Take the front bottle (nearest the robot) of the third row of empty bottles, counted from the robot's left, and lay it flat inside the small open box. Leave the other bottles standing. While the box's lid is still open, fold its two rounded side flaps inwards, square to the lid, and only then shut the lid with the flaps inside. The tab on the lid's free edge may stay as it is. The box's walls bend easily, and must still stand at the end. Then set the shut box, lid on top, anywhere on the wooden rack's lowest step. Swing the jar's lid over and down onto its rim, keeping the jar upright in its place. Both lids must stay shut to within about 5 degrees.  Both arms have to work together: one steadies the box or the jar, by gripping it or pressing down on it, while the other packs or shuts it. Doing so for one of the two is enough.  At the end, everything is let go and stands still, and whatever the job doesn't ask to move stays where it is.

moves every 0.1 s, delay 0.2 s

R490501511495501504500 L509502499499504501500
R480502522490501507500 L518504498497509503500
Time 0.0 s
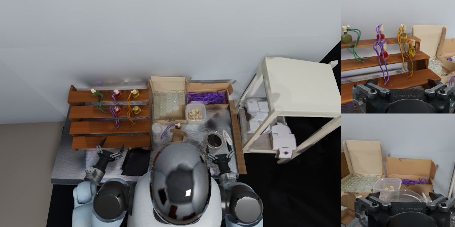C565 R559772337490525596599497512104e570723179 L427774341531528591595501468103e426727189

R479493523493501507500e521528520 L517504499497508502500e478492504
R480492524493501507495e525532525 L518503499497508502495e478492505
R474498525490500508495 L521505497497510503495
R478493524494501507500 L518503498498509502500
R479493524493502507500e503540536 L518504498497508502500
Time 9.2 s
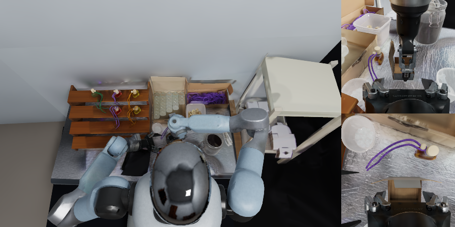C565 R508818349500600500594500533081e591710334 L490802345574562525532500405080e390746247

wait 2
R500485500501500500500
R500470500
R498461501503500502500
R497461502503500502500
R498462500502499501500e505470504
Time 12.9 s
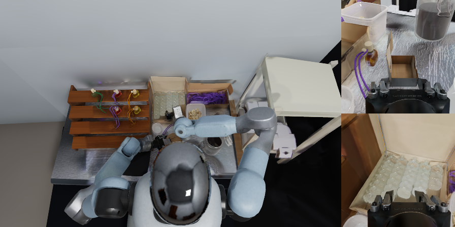C565 R499796394479572566595499531046e597705333 L504816348574562526533500406060e401757253

R500501500500500500495
R500501500500500500495
R500500500500500500495
R500500500500500500495
R500500500500500500495
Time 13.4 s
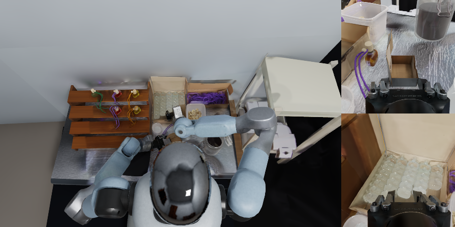C565 R499796394479572566595499531038e597705333 L504816348574562526533500406060e401757253

R500500500500500500495
hold
hold
hold
hold
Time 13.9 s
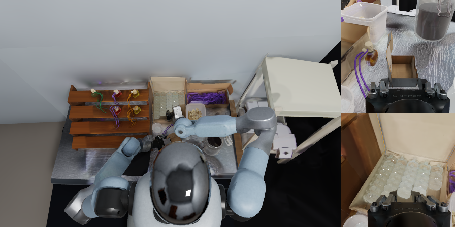C565 R499796394479572566595499531031e597705333 L504816348574562526533500406060e401757253

R498508506
R497517511
R498523514
R499524514
R499519513500501500494
R499516512500501500494e493513499
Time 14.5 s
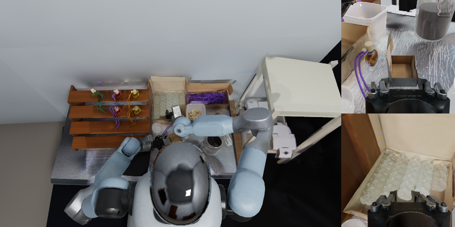C565 R497802398478572566595500532031e594708333 L504816348574562526533500406060e401757253

R498512511500500500495e494512499
R497511510
R498505507501500500488
R500501503501500500494
R500500500500500500490
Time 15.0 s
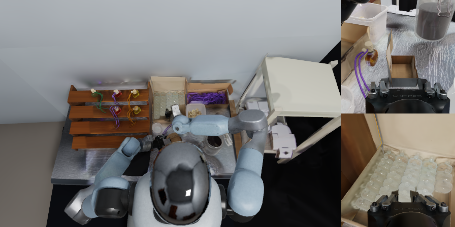C565 R496809403478572566595500531024e591713333 L504816348574562526533500406060e401757253

R500500499500500500495
hold
hold
hold
hold
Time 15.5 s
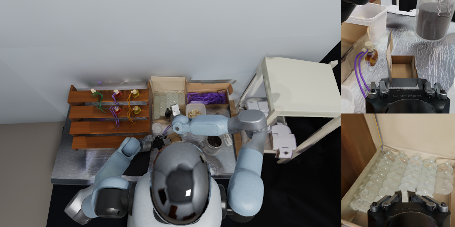C565 R496809404478571566595500531013e590713333 L504816348574562526533500406060e401757253

R500500500500500500495
R500500500500500500495
R500500500500500500494
R500500500500500500495
R500500500500500500495
R500500500500500500495
R500500500500500500504
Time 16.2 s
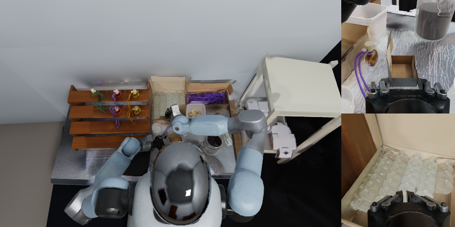C565 R496809403478571566595500531009e590713333 L504816348574562526533500406060e401757253

hold
R500494500
R500488500
R499477499
R498469499
R497465498
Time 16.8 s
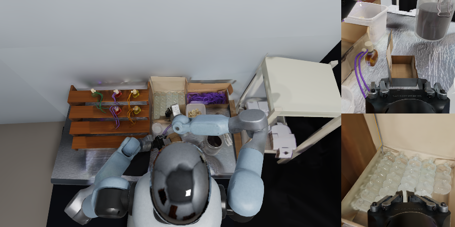C565 R497807403479572566595499531009e591712334 L504816348574562526533500406060e401757253

R497465497e510492498
R497478498e506499497
R497491500
hold
hold
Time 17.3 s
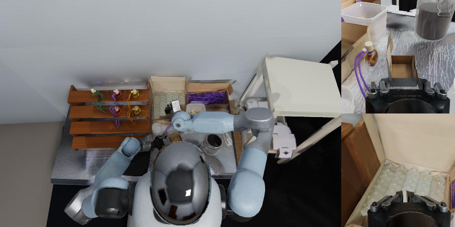C565 R496794402478571567595499531009e595707333 L504816348574562526533500406060e401757253

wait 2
R502493493495506504500
R504488485491511508500
R502483482491513511500
R503484481490513511500
R503485481490513511500
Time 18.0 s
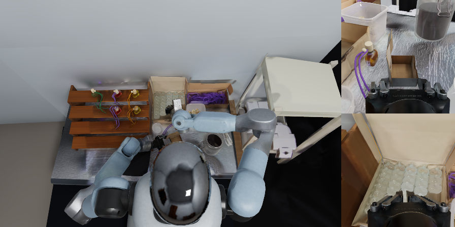C565 R498791398480575563597508521009e597708332 L504816348574562526533500406060e401757253

R503484482490513511500
R503487479490512511500
R504487480490513511500e513510488
R505490479489513510500e512511488
R505491478489513510500
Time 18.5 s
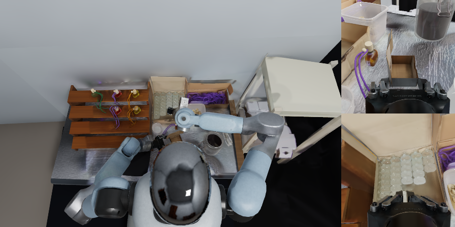C565 R501785388479582553596529494009e603710327 L504816348574562526533500406060e401757253

R506492478490513510500
R506494477490513510500
R506496475489513510500
R506497475489513510500
R507497475489513509500
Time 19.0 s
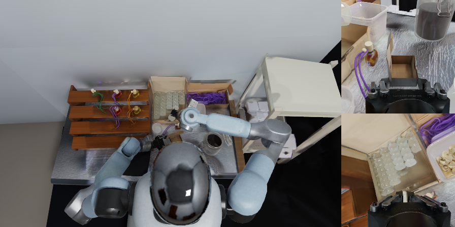C565 R504781377475587542584541465009e609714321 L504816348574562526533500406060e401757253

R507498475489513509500
R507497475489513509500
R507498475489513510500
R506498476489513510500e511521474
R507500475489513509500e508527471
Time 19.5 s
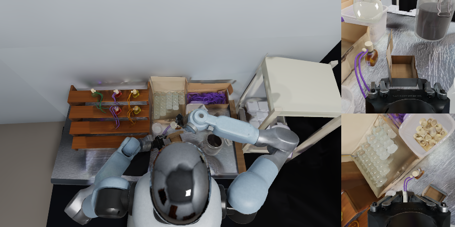C565 R508780364469590531565544438009e616719312 L504816348574562526533500406060e401757253

R505507473488514508500
R506512474488514507500
R504520478489513506500e500529469
R504525481491512505500e496535467
R499529486493507504500
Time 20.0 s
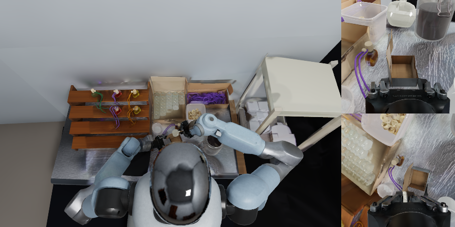C565 R511783353462590522541538417009e620728299 L504816348574562526533500406060e401757253

R499526496497503502500
R500522502e489522484
R500519501e487524484
R498516499
R499512501
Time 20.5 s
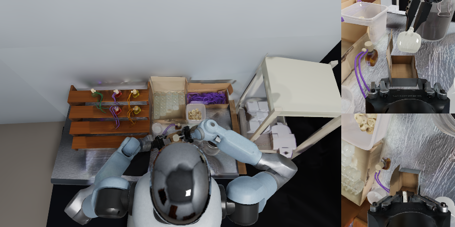C565 R511795349461590520533534412009e618740289 L504816348574562526533500406060e401757253

R499510502
R499509501e491512494
R499509500e491513492
R498508500
R499508502
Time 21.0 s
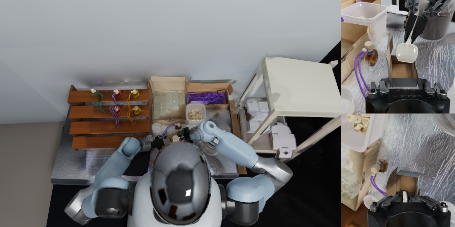C565 R511801350460590520532534412009e615745285 L504816348574562526533500406060e401757253

R499505501
R499503500
hold
hold
hold
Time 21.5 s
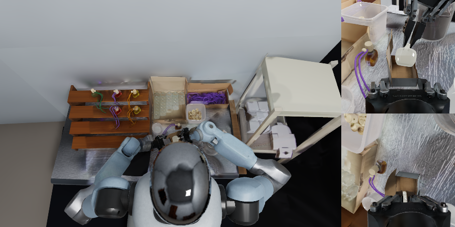C565 R511803350460590519532533411009e613747283 L504816348574562526533500406060e401757253

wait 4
R500507500
R499514501
R499518500
R499518501
R499518501e492510494
R499518501499499500500e491510493
R500510500499500500514
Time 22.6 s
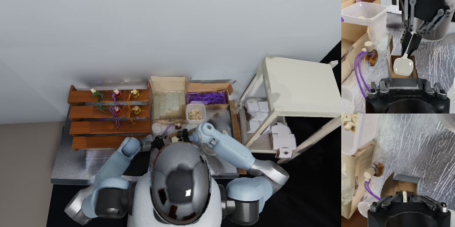C565 R510810351460590520532534412009e612749282 L504816348574562526533500406060e401757253

R502503502499501500511
R501499501500501500508
hold
hold
hold
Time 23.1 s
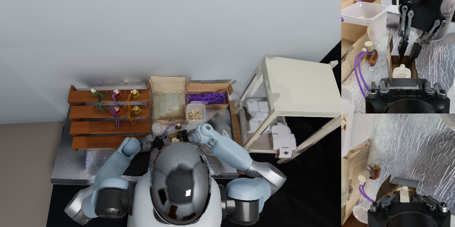C565 R510814351460590518533533411019e610751281 L504816348574562526533500406060e401757253

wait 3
R503489499
R505479497
R505472498
R505472497
R502481498501492498500
R500491499502484495500
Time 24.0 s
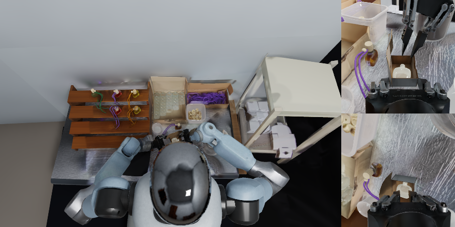C565 R512806349461590518532532411019e612748281 L504816348574562526533500406060e401757253

R499497499502482494508
R500498499502482494508
R500498499502482494510
R500498500502482493506e501482528
R499499499502482493511e500480530
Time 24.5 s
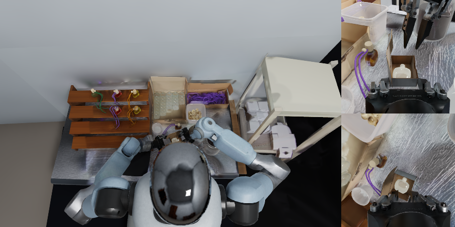C565 R512802348464593510558531424026e613744290 L504816348574562526533500406060e401757253

R500498500503482493509
R498499499502482494516
R496499499502482494511
R496500500502482493520e493479530
R495500500502482493514e493474533
